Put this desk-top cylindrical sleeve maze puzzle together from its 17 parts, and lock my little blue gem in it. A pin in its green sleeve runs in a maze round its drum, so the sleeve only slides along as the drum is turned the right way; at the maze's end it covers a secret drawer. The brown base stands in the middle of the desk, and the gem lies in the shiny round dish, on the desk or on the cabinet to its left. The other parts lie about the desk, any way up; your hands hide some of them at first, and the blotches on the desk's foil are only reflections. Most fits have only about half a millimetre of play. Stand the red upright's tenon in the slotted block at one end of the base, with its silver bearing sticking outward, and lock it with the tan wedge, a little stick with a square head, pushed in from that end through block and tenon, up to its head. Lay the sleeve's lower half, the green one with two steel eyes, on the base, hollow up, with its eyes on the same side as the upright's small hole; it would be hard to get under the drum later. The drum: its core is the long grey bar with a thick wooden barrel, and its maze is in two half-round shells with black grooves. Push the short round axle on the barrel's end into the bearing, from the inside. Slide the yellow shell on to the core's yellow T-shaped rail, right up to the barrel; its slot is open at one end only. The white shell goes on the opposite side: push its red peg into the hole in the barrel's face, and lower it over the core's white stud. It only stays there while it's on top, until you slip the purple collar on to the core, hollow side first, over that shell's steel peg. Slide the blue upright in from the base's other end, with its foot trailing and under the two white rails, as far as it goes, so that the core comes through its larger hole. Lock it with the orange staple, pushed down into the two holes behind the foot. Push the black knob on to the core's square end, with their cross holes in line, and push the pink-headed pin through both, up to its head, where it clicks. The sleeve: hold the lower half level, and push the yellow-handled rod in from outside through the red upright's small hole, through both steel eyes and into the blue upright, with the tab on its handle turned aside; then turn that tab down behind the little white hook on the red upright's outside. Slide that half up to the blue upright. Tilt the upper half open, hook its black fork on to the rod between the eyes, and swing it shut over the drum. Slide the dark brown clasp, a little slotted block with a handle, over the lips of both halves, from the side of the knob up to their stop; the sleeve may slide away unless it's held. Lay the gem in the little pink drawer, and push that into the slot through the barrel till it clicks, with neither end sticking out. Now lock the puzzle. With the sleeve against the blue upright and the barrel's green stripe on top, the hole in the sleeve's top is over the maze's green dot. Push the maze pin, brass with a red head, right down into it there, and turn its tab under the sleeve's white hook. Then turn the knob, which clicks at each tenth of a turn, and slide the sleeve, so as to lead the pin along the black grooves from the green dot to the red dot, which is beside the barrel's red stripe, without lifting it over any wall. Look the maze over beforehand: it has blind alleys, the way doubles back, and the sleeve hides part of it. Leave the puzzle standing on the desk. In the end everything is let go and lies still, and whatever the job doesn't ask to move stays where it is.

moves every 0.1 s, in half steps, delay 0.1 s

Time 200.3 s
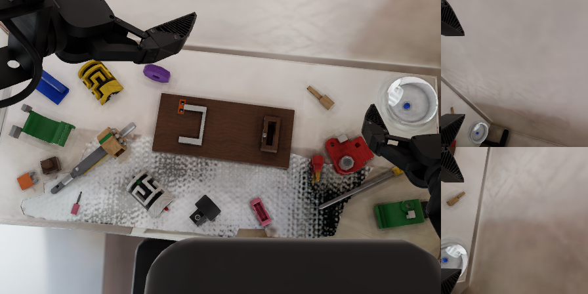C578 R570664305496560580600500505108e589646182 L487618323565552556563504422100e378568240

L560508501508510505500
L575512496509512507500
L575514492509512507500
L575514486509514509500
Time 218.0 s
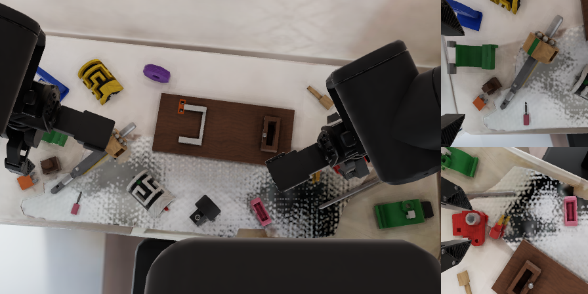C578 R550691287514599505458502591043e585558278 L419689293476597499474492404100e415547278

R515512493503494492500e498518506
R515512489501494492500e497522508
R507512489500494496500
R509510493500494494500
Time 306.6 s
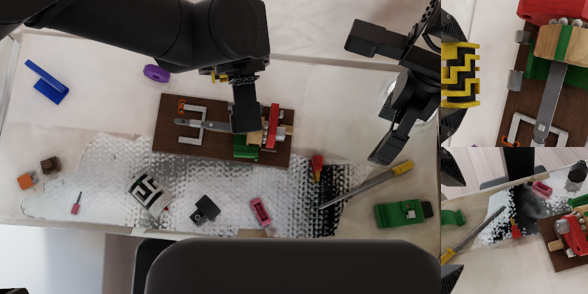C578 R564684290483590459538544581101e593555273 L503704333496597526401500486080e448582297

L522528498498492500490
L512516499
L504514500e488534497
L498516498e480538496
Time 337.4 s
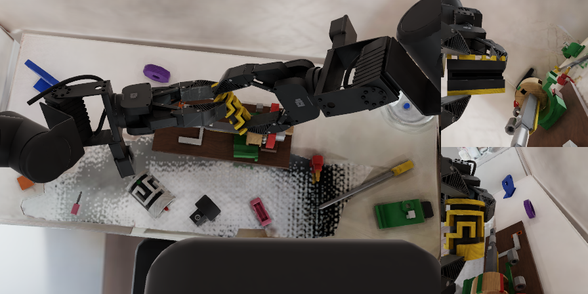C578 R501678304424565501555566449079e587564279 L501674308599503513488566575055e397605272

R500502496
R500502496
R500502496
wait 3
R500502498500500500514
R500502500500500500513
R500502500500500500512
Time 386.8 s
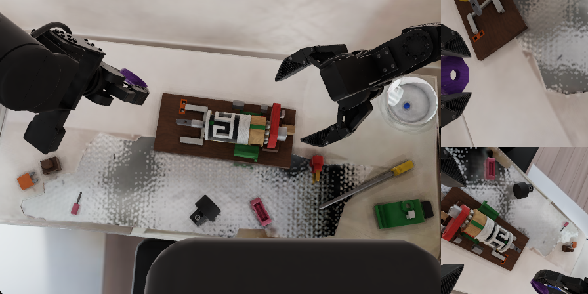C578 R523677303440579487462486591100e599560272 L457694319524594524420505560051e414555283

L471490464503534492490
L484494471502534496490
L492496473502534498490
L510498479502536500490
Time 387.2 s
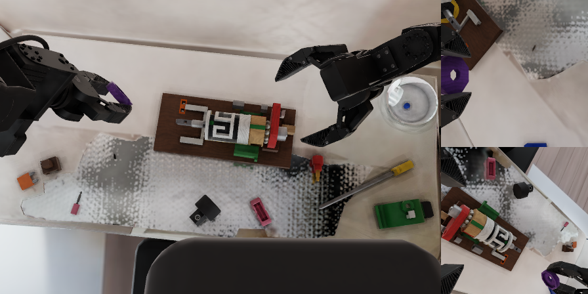C578 R523677303440579487462486591100e599560272 L453693312533593518438507578050e410553279

L518502481502536502490
L529504486502536504490
L535506489502536504490
L539506491502538504490
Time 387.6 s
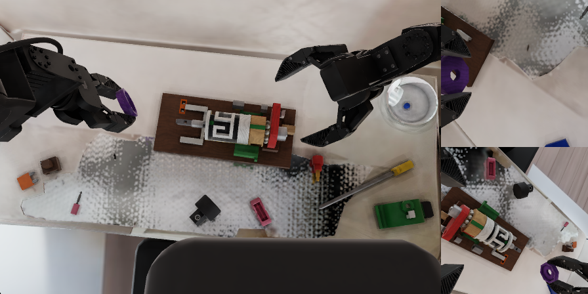C578 R523677303440579487462486591100e599560272 L457693309535593511460504592050e414552281

L539508491502536506490e552498526
L539506491502536506490e554498524
L539506489500538504490
L537508491502538504490
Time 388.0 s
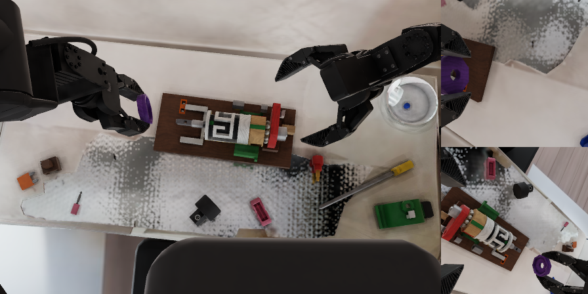C578 R523677303440579487462486591100e599560272 L464695307533594503486502599050e424552286

L539508491502536506490
L533518491500528504490
L525526494500520502490e509526515
L517526493500512502490e495530512
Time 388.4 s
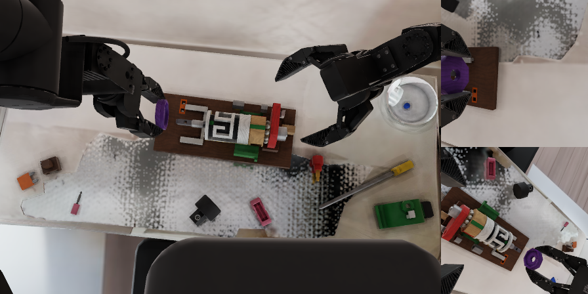C578 R523677303440579487462486591100e599560272 L471697306530595497508501600050e431554289

L514520495
L508518499
L502518498
L502516498
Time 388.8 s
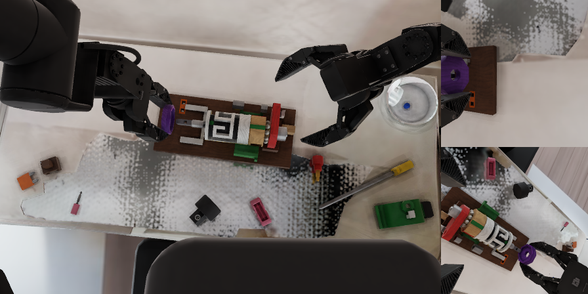C578 R523677303440579487462486591100e599560272 L473702305529596496512501599050e431559291

L502514498e484520503
L504514500e482520503
L504510498
L502506498
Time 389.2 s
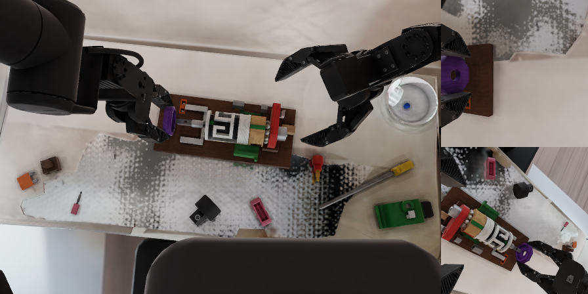C578 R523677303440579487462486591100e599560272 L473704305529596496512501599050e429562291

hold
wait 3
L504498500
L506498502498502498490
L508500501
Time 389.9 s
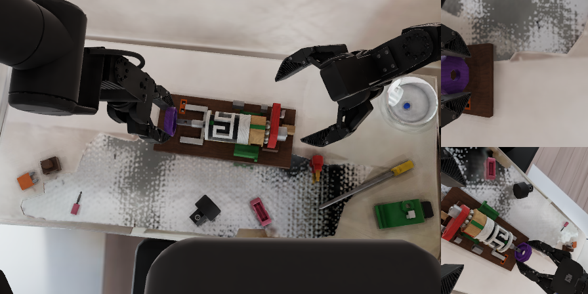C578 R523677303440579487462486591100e599560272 L474705305529595495512501599051e429563292

L510500501
L520500496
L528500496e504506502
L520500496e496508502
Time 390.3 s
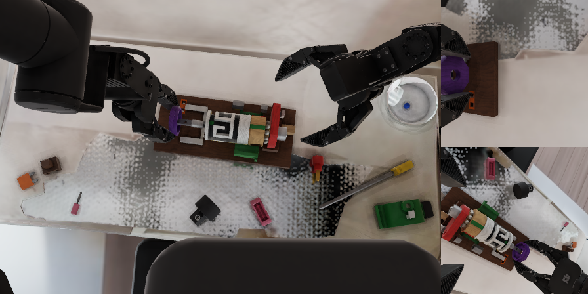C578 R523677303440579487462486591100e599560272 L476705305530595495513501599051e430563292

L521498494
L521498494
L522498496
L512500497
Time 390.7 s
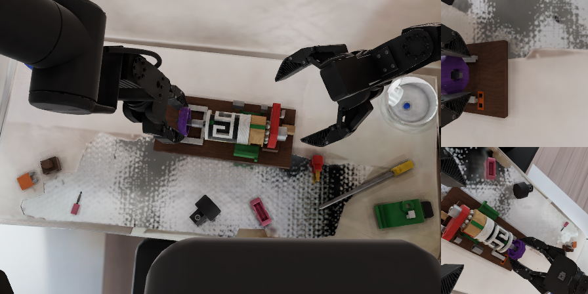C578 R523677303440579487462486591100e599560272 L481704305530595495513501599051e431564292

L510500497e494508500
L512500497e492508499
L512500497
L512500495
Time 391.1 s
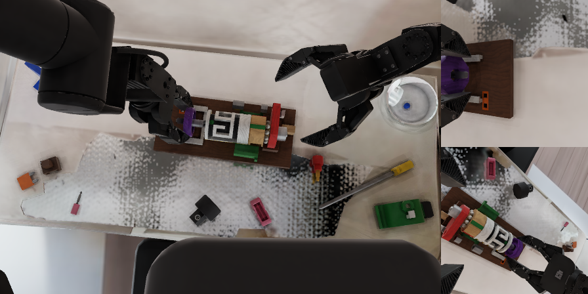C578 R523677303440579487462486591100e599560272 L483704305530595495513501599051e431565293

L512500495
L510500497
hold
Le490504499
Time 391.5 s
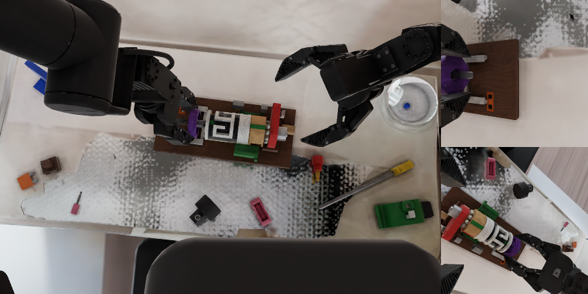C578 R523677303440579487462486591100e599560272 L485704304530595495513501599051e431565293

Le490504499
hold
hold
hold
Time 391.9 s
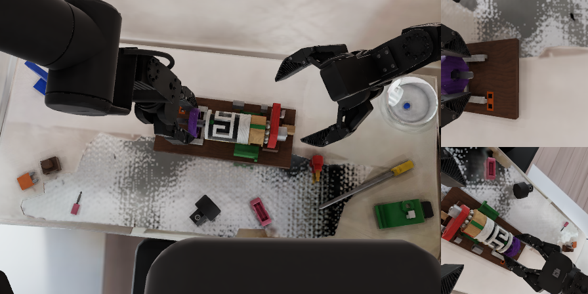C578 R523677303440579487462486591100e599560272 L485704304530595495513501599051e431566293

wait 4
L506498498
L512498499
L514498499
L514498499
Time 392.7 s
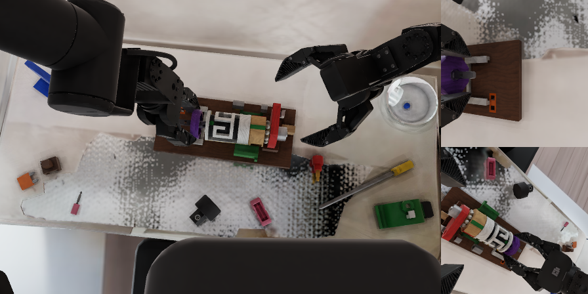C578 R523677303440579487462486591100e599560272 L486704304530595495513502599051e431566293

L514498501498500502490
L514498501
L512498503e492510499
L506500500e484510499
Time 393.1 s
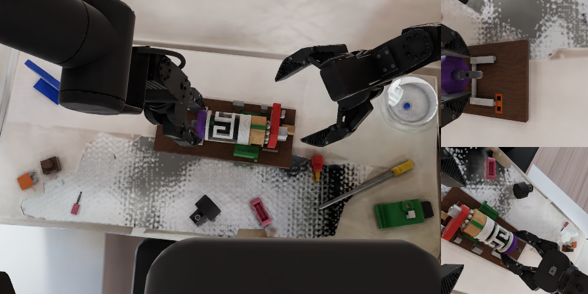C578 R523677303440579487462486591100e599560272 L488704303529596494513503599051e433566293

L506500500
hold
hold
hold
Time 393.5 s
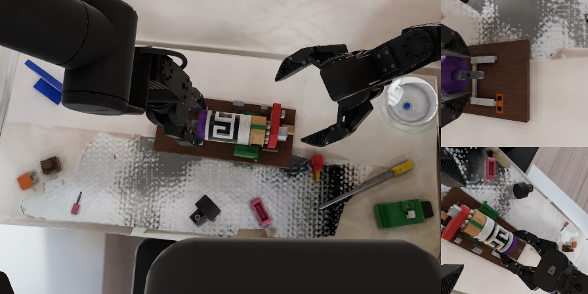C578 R523677303440579487462486591100e599560272 L489704303529596494513503599051e431567293

L502498502500500498516
L502498500500500498516
L502500500500500500514
L498500500500500500506
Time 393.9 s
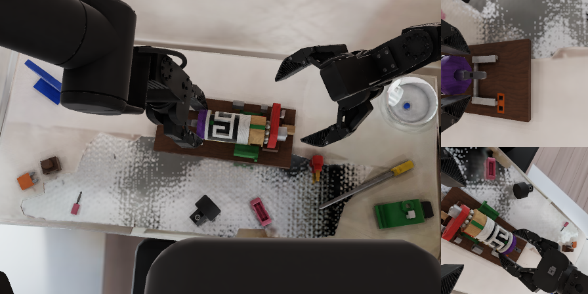C578 R523677303440579487462486591100e599560272 L489704303530595494513503599061e431567293

hold
hold
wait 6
L484460505502494502500
L465420509500488502500
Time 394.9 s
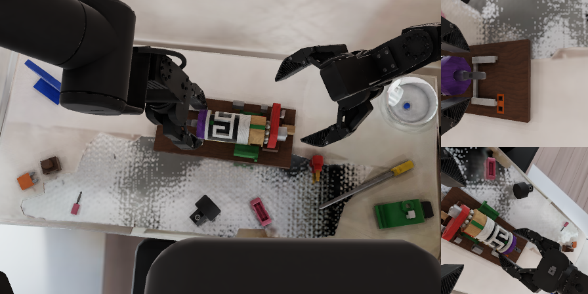C578 R523677303440579487462486591100e599560272 L488702303529595494512503599064e429565292

L458434521502476500466
L458472523502464500466
L457494515500460502474
L459498515500460500490
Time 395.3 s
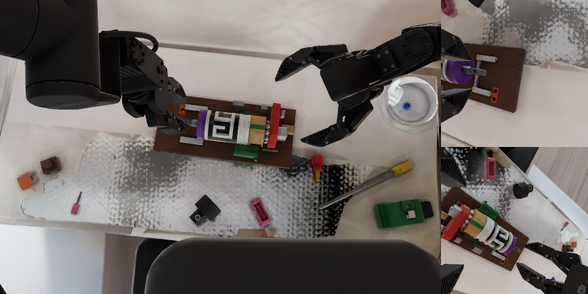C578 R523677303440579487462486591100e599560272 L480693306530595500493503600037e422559287

L459498515500462500500
L459500515498460502500e473498486
L461498515498460502500
L459498517500462502500
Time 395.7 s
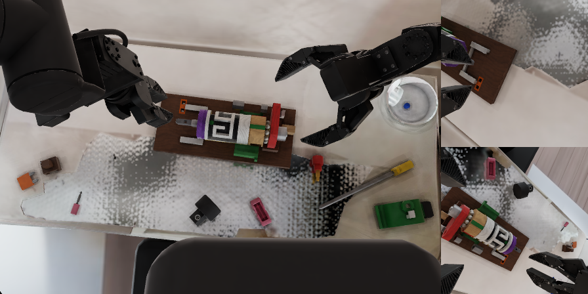C578 R523677303440579487462486591100e599560272 L472693309528596507465503594032e415559284

L457500517500460500500
L459500515500460500500
L459500515500460502500
L461498515500462502500
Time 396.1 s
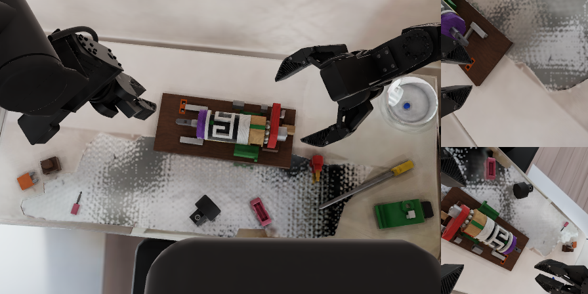C578 R523677303440579487462486591100e599560272 L464693313524596515440503580032e408560281

L459498515500462500500
L459498517500460500500
L459500517500460500500
L458498519500460502500
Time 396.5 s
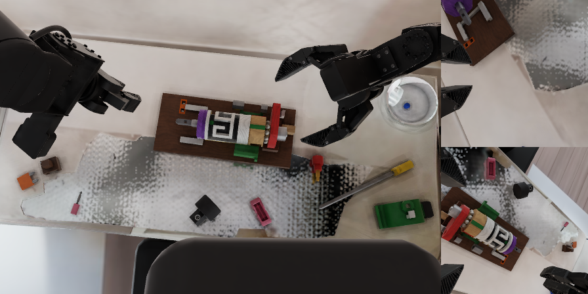C578 R523677303440579487462486591100e599560272 L455692316518596521418503557032e402561276

L457498517498460502500e485502487
L458498519500460500500
L456500519500460502500
L457500515500460502500
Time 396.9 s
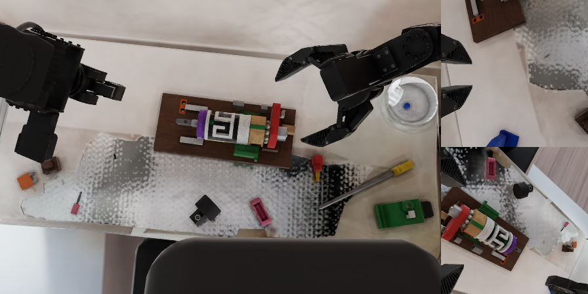C578 R523677303440579487462486591100e599560272 L447692319512596524406503534032e398562274

L458498519500460500500
L457498517500460500500
L456498519500460502500
L459500515500460502500
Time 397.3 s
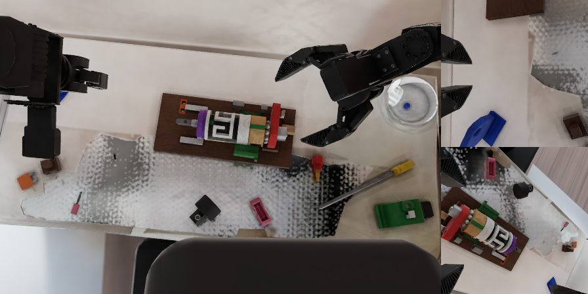C578 R523677303440579487462486591100e599560272 L439692322504596526400503506032e394564270

L459500517500460502500
L459500515500460500500
L459498517500460500500
L459500515498460500500e494506496
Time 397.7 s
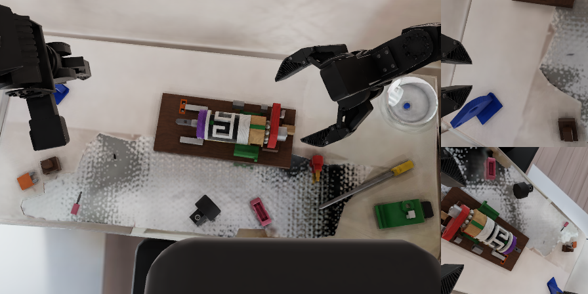C578 R523677303440579487462486591100e599560272 L430692325496596526403502477032e391567268

L461500515500462500500e498504498
L457500515500462502500
L457500511498460502500
L459500515500460502500
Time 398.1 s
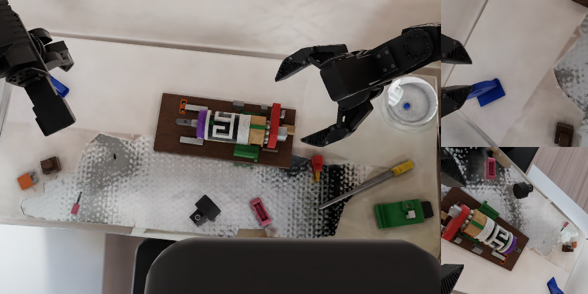C578 R523677303440579487462486591100e599560272 L421692328488597523413501451032e390568267

L463500515500464502500
L469500512498470500500
L475500510500476500500
L486500505500486500500
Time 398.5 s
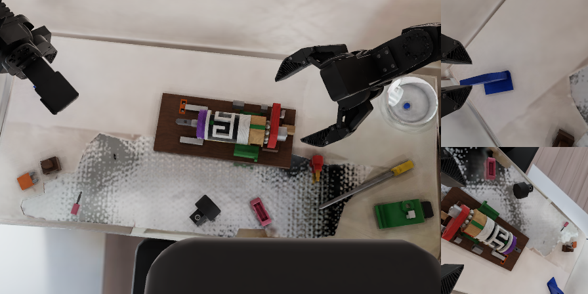C578 R523677303440579487462486591100e599560272 L414691330483597519427501431032e390570267

L490502501498488500500
L488500505500486500500
L485500507500486500500
L486500503498486500500
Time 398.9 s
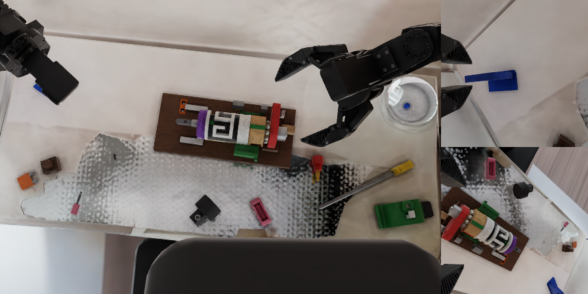C578 R523677303440579487462486591100e599560272 L411692331481597518434501425032e390571267

L484500505500486502500
L488500505500488500500
L494500502498494500500
hold
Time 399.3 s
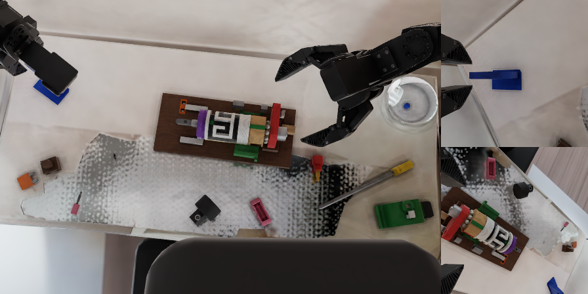C578 R523677303440579487462486591100e599560272 L409691332479597516440500420032e390571267

hold
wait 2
L498522502
L494540504
L492544501
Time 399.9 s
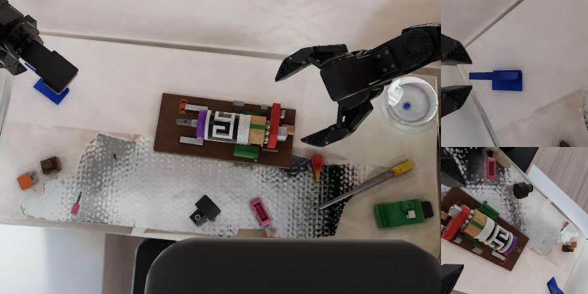C578 R523677303440579487462486591100e599560272 L408694333479597515441500419032e391572268

L494528500
L496522502
L498520504
L498520504
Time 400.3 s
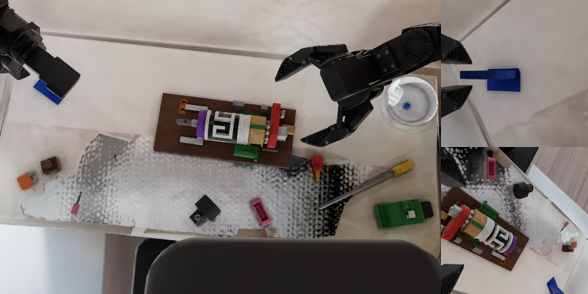C578 R523677303440579487462486591100e599560272 L407700333479597515441500419032e392575271

L498512502502498498500
L498510502
L498512500
L498514502
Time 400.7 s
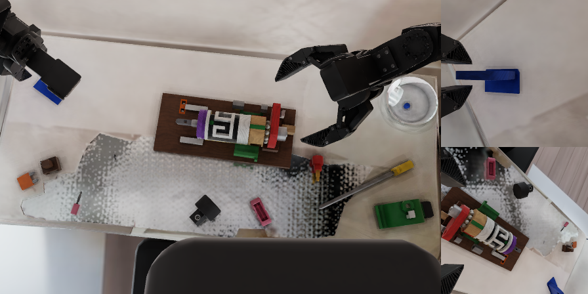C578 R523677303440579487462486591100e599560272 L406702333479597516442501419032e393577272

L498516504
L498512502
L500506500
hold
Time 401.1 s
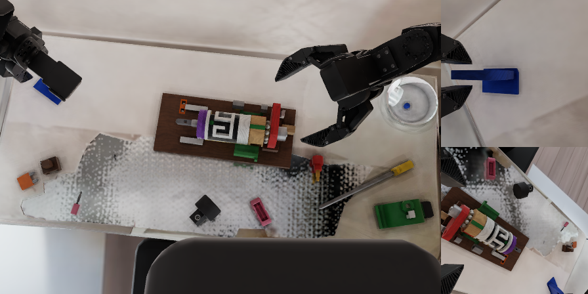C578 R523677303440579487462486591100e599560272 L406705333479597516442501419032e394578273

L502500502500500500469
L500500502500500500469
L500500500500500500478
L500500500500500500489
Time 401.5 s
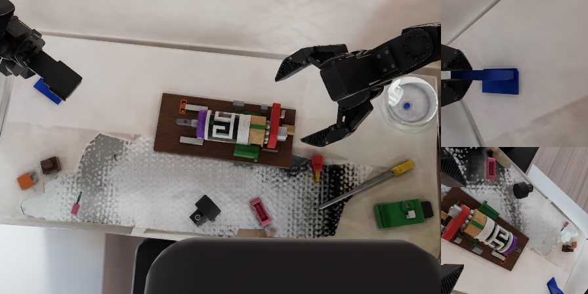C578 R523677303440579487462486591100e599560272 L406705334479597515442501419012e393577272

L500500500500500500489
L500500500500500500489
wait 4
L504454498
L506406496
L536418501502514498490
L561454495504528498490
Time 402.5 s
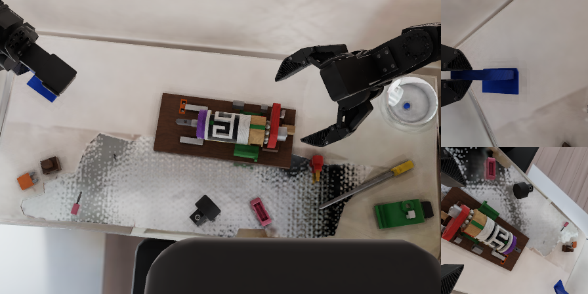C578 R523677303440579487462486591100e599560272 L407695333479597515441500420012e391573269

L555480484500524500490
L555492484500524500490
L563498487500530500490
L557502487500526500490e520484520
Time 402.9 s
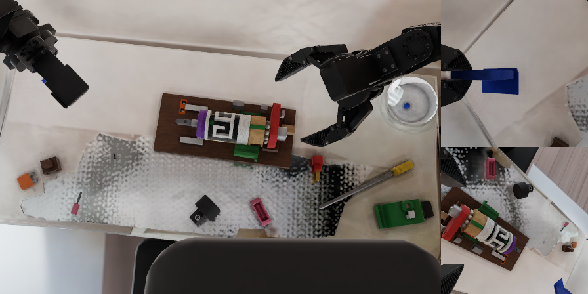C578 R523677303440579487462486591100e599560272 L419691330483597519427500432012e392569269

L557504489500526500490e524484522
L565504485500530500490
L557502485500526500490
L559502485500526500490
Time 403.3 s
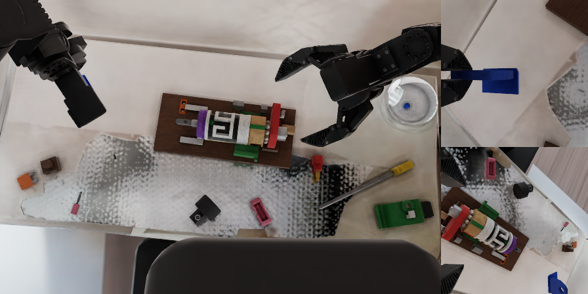C578 R523677303440579487462486591100e599560272 L431691328486597522415500447012e396567273

L567504485500530500490
L559504485500526500490
L559504485500526500490
L567504485500530500490
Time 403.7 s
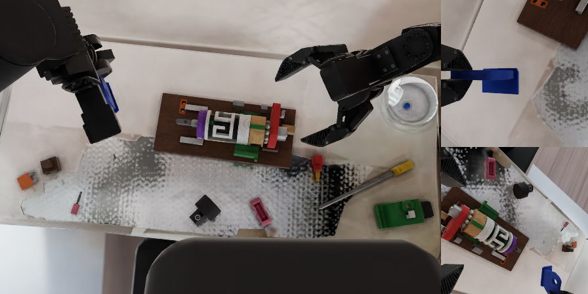C578 R523677303440579487462486591100e599560272 L443692325490596524407500463012e401566277

L559502487500526498490
L559502485500526498490
L568504483500530500490
L561502485500526500490
